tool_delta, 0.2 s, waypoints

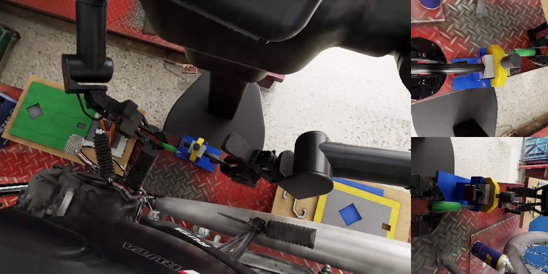R -147 831 121, 69 57 -44, -42 -18 -89, 18. L 68 818 51, -44 89 9, 49 15 86, 18. Camera 926, 0 99 17, 100 0 0

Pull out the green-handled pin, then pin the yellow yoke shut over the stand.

R509500511500500500483 L497501501500499500482
